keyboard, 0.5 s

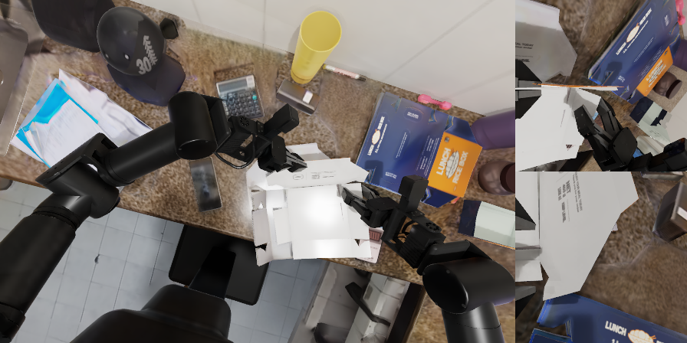R 282 647 -49, -31 83 47, 95 30 9, 56. L 116 602 24, 81 50 -30, 1 -53 -85, 2. Camera 724, 0 100 1, 100 0 0

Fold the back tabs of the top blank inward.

R> a22 r13 s2 x1 L> x2
